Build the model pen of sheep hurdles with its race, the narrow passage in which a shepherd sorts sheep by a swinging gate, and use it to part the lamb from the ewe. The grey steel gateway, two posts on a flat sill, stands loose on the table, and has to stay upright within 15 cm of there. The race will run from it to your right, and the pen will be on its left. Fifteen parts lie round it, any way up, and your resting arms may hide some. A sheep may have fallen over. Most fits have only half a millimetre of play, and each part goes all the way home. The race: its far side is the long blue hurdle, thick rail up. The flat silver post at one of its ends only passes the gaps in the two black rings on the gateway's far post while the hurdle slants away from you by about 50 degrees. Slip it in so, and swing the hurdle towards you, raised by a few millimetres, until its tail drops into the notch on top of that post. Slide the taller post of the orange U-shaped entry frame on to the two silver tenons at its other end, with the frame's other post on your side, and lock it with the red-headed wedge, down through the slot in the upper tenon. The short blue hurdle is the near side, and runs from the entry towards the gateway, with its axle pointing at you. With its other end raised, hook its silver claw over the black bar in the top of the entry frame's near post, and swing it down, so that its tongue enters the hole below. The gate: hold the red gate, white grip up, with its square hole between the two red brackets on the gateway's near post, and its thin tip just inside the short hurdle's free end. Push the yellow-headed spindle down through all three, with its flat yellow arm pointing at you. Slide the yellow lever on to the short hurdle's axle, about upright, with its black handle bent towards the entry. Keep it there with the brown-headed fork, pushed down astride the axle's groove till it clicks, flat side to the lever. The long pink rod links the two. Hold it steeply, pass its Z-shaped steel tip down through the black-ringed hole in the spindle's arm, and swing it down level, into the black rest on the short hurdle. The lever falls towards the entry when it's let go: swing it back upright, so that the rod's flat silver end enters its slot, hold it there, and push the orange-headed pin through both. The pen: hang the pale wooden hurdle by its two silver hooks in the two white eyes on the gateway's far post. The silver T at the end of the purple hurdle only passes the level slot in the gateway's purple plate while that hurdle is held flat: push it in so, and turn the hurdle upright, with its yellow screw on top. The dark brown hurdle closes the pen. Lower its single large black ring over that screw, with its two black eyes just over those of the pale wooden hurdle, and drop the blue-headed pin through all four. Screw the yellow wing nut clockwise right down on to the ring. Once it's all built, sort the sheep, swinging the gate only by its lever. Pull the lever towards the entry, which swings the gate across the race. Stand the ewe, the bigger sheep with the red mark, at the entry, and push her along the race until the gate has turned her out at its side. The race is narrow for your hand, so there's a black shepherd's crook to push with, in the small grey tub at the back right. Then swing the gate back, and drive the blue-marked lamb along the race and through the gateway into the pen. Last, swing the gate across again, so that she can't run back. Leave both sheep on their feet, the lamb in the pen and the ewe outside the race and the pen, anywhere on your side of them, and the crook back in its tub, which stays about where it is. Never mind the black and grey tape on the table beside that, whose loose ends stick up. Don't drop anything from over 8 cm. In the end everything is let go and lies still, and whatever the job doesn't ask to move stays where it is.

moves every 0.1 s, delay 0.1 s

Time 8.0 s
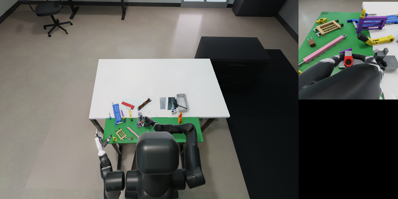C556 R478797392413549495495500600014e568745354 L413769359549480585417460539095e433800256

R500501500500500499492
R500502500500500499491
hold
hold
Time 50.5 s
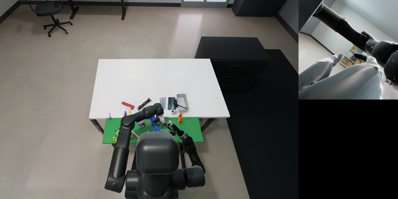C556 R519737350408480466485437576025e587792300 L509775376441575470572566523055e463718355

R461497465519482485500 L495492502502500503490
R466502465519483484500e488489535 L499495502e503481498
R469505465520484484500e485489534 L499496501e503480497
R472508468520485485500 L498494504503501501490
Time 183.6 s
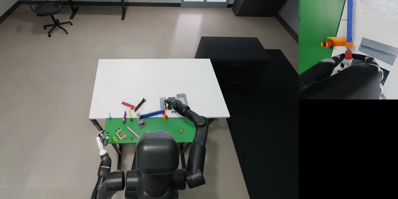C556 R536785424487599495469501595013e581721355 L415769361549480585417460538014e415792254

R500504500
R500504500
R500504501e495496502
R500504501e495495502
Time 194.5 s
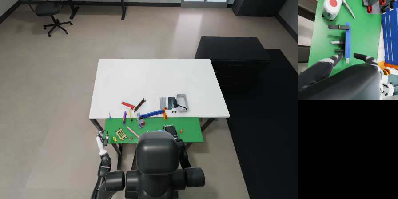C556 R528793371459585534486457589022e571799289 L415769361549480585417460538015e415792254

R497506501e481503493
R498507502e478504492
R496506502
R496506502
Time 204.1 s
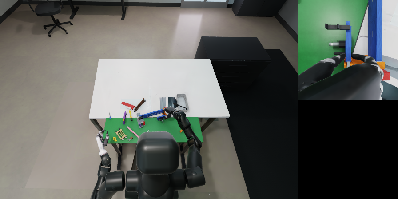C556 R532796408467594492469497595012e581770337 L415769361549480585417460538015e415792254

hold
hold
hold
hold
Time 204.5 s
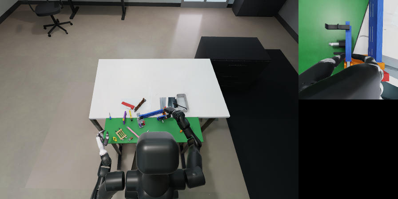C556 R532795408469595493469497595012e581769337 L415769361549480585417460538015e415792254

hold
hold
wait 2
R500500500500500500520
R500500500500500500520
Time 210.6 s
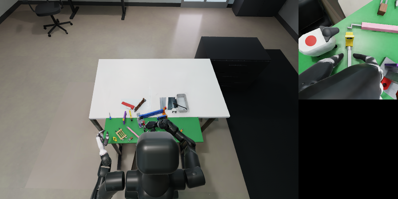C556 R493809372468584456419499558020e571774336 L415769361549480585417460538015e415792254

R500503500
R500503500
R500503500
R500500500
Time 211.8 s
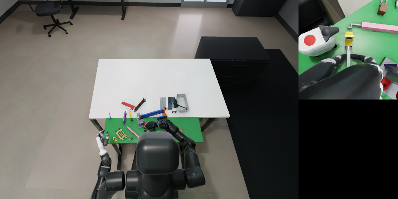C556 R492809372467584456418498557007e571774336 L415769361549480585417460538016e415792254

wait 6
R500491500 L511498500500503504511
R500483500 L523497501500506508511
R502478501503504504499 L538497502500509514507
R506478503507508508499 L548496502501511517500
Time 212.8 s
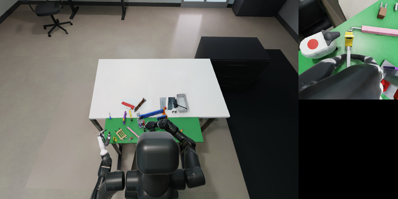C556 R492807371468584456418499557006e571774336 L418768361552482584420456540022e414792254

R511480501510512513499 L556495502501513519500
R516484498510515516499 L559494503501514521500
R518484496511516517499 L560493503501514521500
R518485496511517517499 L559491503502514521500
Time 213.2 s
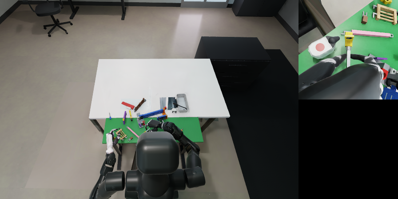C556 R494796373448581473429477566006e579778329 L439768361567499574442437552022e413792257

R516484495510516518499 L560490503502514521500
R514484494510516519499 L560490504502514521500
R514484495511516519499 L560489503503514520500
R514485495510516519499 L560488503503515520500e510505545
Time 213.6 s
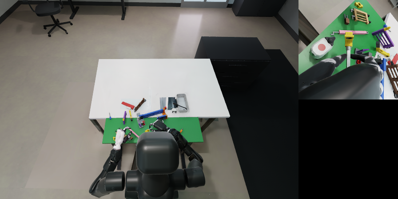C556 R500786373424565504458446573006e584789311 L465767363577525559477424561022e411792269

R513484494510516518499 L558487503503514519500e516506547
R512483495511516518499 L556485504503513517500
R510486495509514517499 L546489505503510512500
R508490496507511514499 L535492507503507508500e527507529
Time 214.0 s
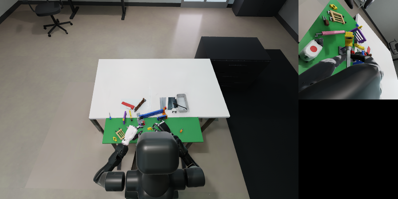C556 R506778373414541532490427568006e580795296 L486766364576546546509422562022e415794285

R506492497505508510499 L524498507502503504500e531511512
R505494499504507508499 L519500506502501499500
R504494500504506507499 L511500503
R504494499504506507499 L504500501
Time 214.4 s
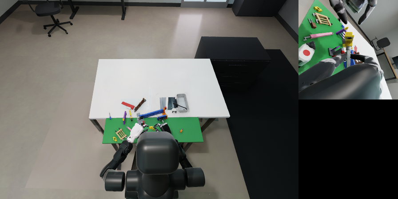C556 R508774372414527543507422562006e576798288 L494765366576549543516422560022e423796291

R502497499502504504499 Le511505496
Le510505496
hold
hold
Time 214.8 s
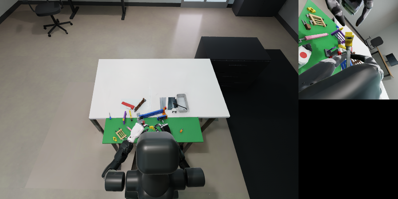C556 R509773372415520548515421559006e572799286 L495765366576548544516421559023e426797290

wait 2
L502503502
L504504503499499500500
L505503503
L507502502e518506497
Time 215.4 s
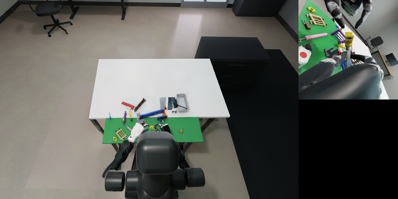C556 R509773372415520548515421559006e572799285 L496766367576548544516421560023e428798290

L507503503500499500500e520507496
L505501502
L505502501
L505503502499500501500
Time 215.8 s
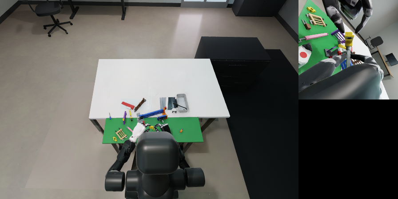C556 R509773372415520548515421559006e572799285 L498767368575549545515421560023e433800290

L505503502e514504498
L506501502e516504497
L506501503500499499500
L505502502
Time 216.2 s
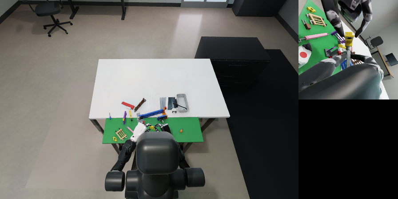C556 R509773372415520548515421559006e572799285 L500768369574550544516422561023e436800289

L503501500500499500474
L501500500500500500474
L501499499500500499492
L500499500500500500492
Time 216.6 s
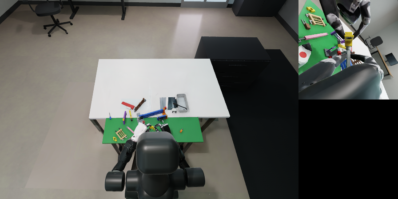C556 R509773372415520549515421559006e572799285 L500769370574550545516422561014e438801289

L500499500500500500492
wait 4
R500499500500500500520
R500499500500500500520
R500500500500500500510
hold
hold
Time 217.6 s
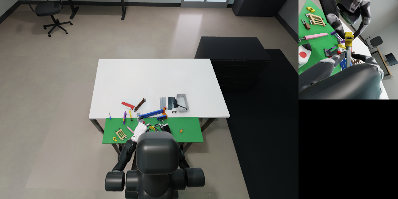C556 R509773372415520549515421559015e573799285 L500769370574550545516422561014e438801289

hold
R507499496
R512497493
R514498492499499500500
R510500495
R508499495
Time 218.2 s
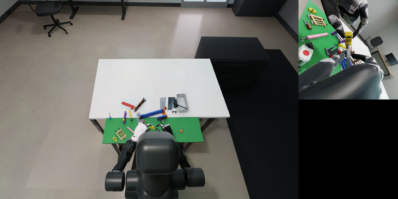C556 R512772370415520548515421559015e575799283 L500769370574550545516422561014e438801289

R507498495
R508498495
R508499495
R508499495
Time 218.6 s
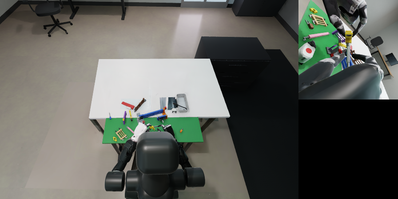C556 R515771369415520548514421559015e577799282 L500769370574550545516422561014e438801289

R507499495
R506499497
R503500498
hold
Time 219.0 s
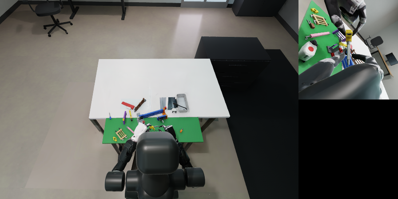C556 R517771368415521548514421559015e579798280 L500769370574550545516422561014e438801289

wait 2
L496493501503500504492
L492486503506500507492
L489481505510501512492
L487482507511501515492
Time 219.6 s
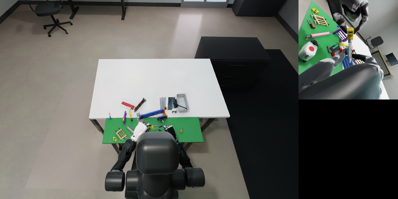C556 R517771367415521548514421560015e579798280 L499767370571553546521421558014e436800292

L484485508514502518492
L483488508516502521492
L480495510516501523492e469482518
L479498510516501523492
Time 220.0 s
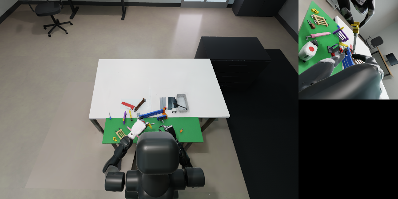C556 R517771367415520548514421560015e580798280 L495763372560560553539420546014e427795299

L478502511516501523492
L478504511516501523492
L479508510515501523492
L480511509515502523492e461470508
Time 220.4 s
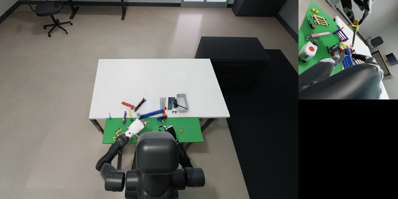C556 R517771367415520548514421560015e580798280 L486763375540562567566430526014e414787303

L480515509515502523492e460468506
L477517510515501524492
L477520509514501523492
L479524507514501523492e475476499
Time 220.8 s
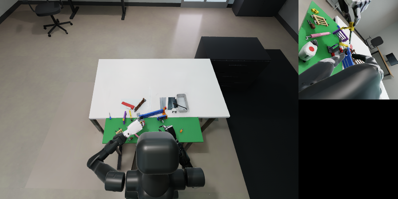C556 R517771367415520548514421560015e580798280 L480768378524558578584447513014e403779305

L479528507514501522492e477477499
L478529508514501522492
L479533509514501521492
L482538507512502520492
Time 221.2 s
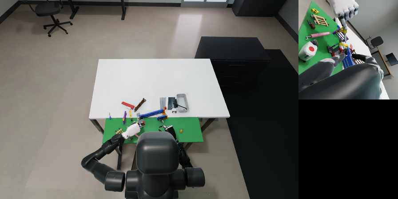C556 R517771367415520548514421560015e580798280 L472779382508543590597478502014e396772304

L486541504509501516492e497498496
L488540503507500513492e500502496
L494531500503501508492
L498523499
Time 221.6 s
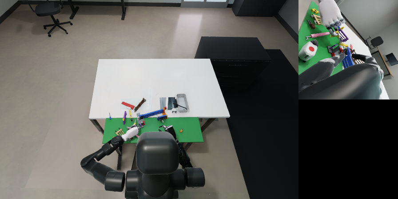C556 R517771367415520548514421560015e580798280 L467791384502531595600498499014e395772302

L501512499
L502504499
hold
hold
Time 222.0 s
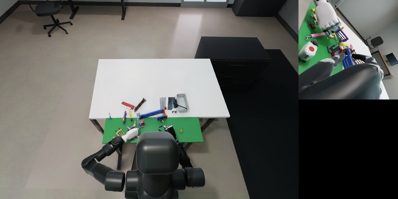C556 R517771367415520548514421560015e580798280 L466797384501532595600500499014e396773302

hold
L500503499
L500506499
L500508499
L500507499
L501505499
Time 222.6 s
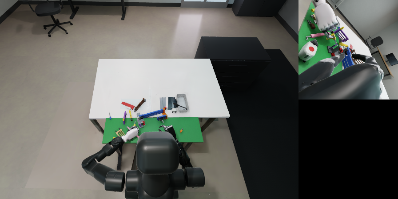C556 R517771367415520548514421560015e580798280 L466798384501531595600500499014e396774301

L501504499
L501503499
L500503499
L500503500
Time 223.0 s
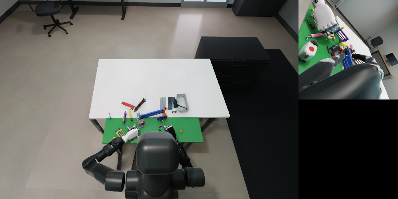C556 R517771367415520548514421560015e580798280 L466799384501531595600500499014e396774301

L500504499
L501504499
L501503499
L501503499
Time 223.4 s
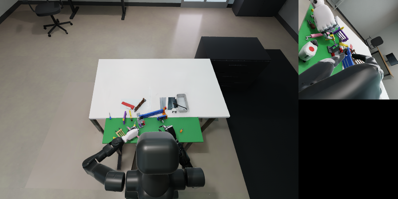C556 R517771367415520548514421560015e580798280 L466800384501531595600500499014e397775301

L500502499
L500502499
L500502499
L500502499
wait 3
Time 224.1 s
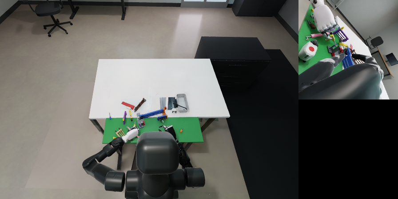C556 R517771367415520548514421560015e580798280 L466800384501531595600500499014e397775301

L500501500500499500519
L500501500500499500519
L501500499499500499513
L500498501
L499498502
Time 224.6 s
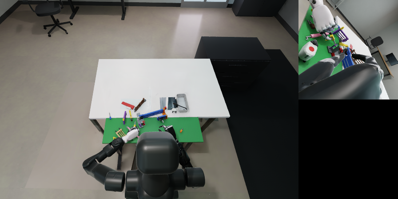C556 R517771367415520548514421560015e580798280 L466801383502531595600500499021e397775301

L499498502
hold
L499493495
L498487490500499500500
L498483487
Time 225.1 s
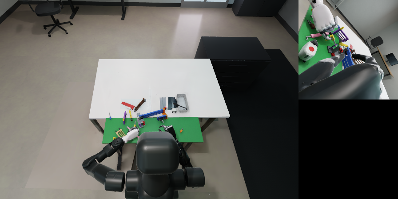C556 R517771367415520548514421560015e580798280 L466800382501532595600499499022e396775300

L498485486
L498491491
L498497496
L498500499
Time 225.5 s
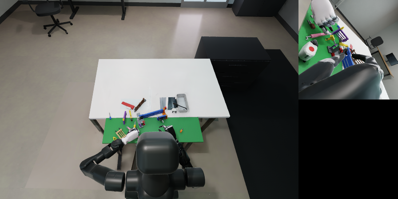C556 R517771367415520548514421560015e580798280 L467795378501532595600499499022e394773298

hold
hold
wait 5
L498492509497496498538
L497484519495491497538
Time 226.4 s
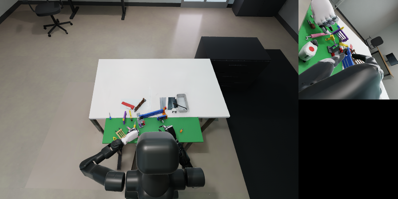C556 R517771367415520548514421560015e580798280 L466795379500534594600499501031e394773299

L496477532493486495520
L497475541491483493500
L498478547490480492500
L499480550489479491500e524491546
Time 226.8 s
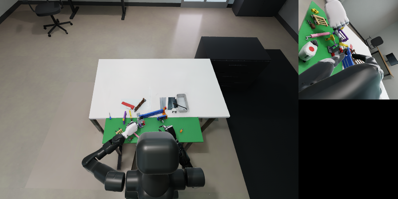C556 R517771367415520548514421560015e580798280 L462791388484546587598495520057e396772304

L500485550489479491500e526487548
L499485552490480492500
L500489552489479491500
L501493552489478490500
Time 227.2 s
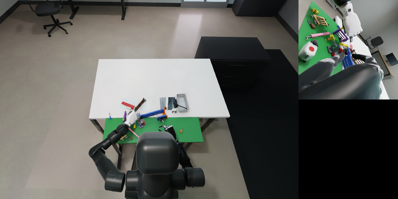C556 R517771367415520548514421560015e580798280 L457789408464566565583492555057e407769322

L502497551489479491500
L503501549489480491500e545478541
L503504544490482492500e544475537
L503503542492484494500
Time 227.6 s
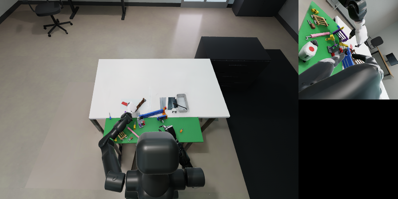C556 R517771367415520548514421560015e580798280 L453792426456581540562495578057e423765336

L505508534493487494500
L507511529494489495500
L505511519497494498500
L505509511
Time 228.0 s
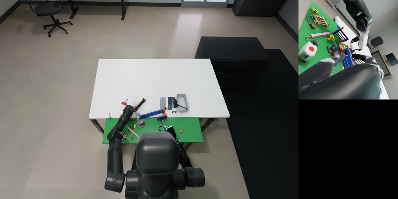C556 R517771367415520548514421560015e580798280 L451799437456587522546501589057e437757345

L504504505
L502501502
L502498502
L502498502
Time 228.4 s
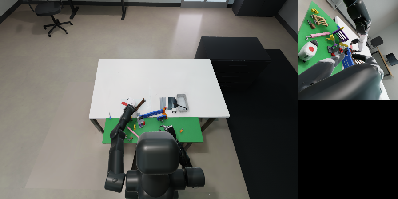C556 R517771367415520548514421560015e580798280 L451801439457588521545501589057e441755347

L503497502
L502497502
L502498501
hold
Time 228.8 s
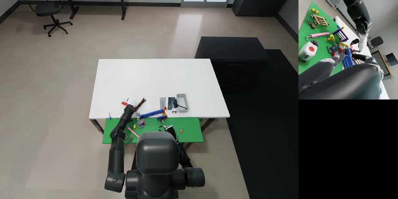C556 R517771367415520548514421560015e580798280 L452801439457587522545500589057e442755347

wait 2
L499503500
L498506500
L499507500499500501500
L498507500
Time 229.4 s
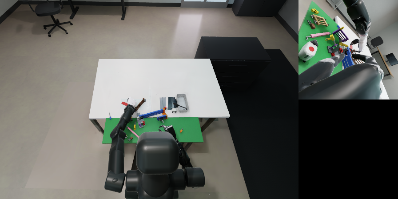C556 R517771367415520548514421560015e580798280 L452802439456587522546500589057e442755347

L499506501
L499504502
L499505501
L499506501
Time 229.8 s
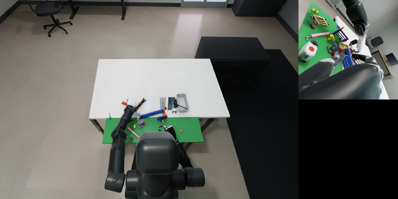C556 R517771367415520548514421560015e580798280 L451804440456587521545501589057e444755348

L500505501
L499506500
L500506501
L499505501
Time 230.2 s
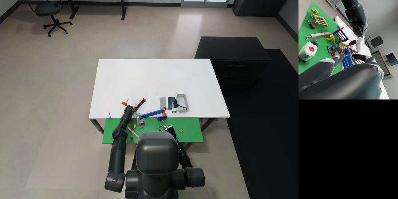C556 R517771367415520548514421560015e580798280 L450806440456587522545501589057e445755348

L500504500
L501503500
L501503500
L501503500
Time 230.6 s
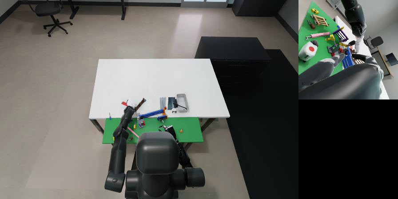C556 R517771367415520548514421560015e580798280 L450808440456587522545501589057e447754348

hold
hold
hold
hold
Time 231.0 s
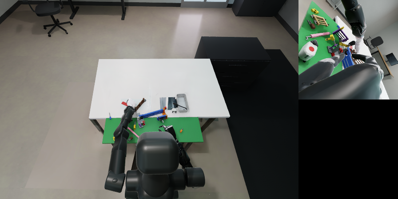C556 R517771367415520548514421560015e580798280 L450808440456587522545501589057e448754349

hold
L501502499
L500503499
L500503500
L500503500e505496502
L500503499
L499502498
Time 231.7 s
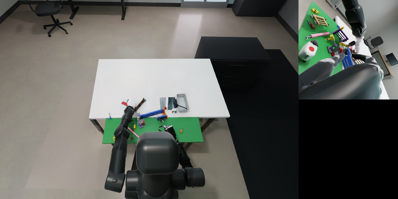C556 R517771367415520548514421560015e580798280 L450808441455587523546500589057e449753349

L499502498
L498503498e501500500
L498503499
L499502499
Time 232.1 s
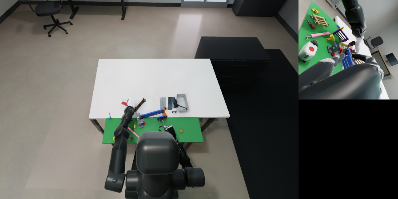C556 R517771367415520548514421560015e580798280 L451808441455587523546500589057e449753349

L499502498
L500502499
L500502499e503498501
hold
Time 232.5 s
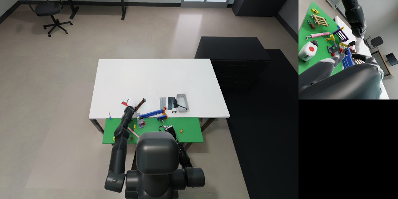C556 R517771367415520548514421560015e580798280 L451808441456587523546500589057e449753349

L499501499499500500500
L499501499
L499501499499500500460
L499501499499500500460
